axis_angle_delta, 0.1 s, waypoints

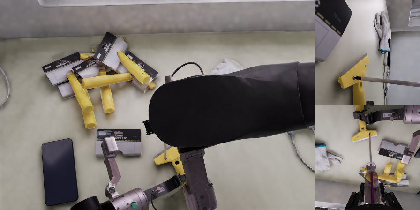R 345 -1 235, 32 8 -95, -24 97 0, 29. L 279 -60 31, 38 -85 -38, 16 -35 92, 0. Camera 115 30 837, 41 -3 -91, -7 -100 0

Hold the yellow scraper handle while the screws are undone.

right position: 0.0 0.0 -0.4; rotation: 0.47 0.66 -0.59 0.3; gripper: 0.0
left position: -0.3 0.3 -0.9; rotation: 0.95 0.32 0.07 1.5; gripper: 0.1
